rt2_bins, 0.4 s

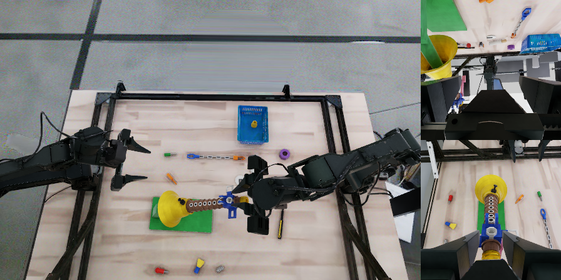R -111 -38 274, 2 69 -72, 100 -4 -1, 30. L 20 233 163, -1 -90 -43, 100 -3 5, 79. Camera -296 25 1045, 42 0 -91, 1 -100 0

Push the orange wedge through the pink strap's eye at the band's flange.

0 128 128 128 126 128 129 156 131 122 115 154 119 107 169
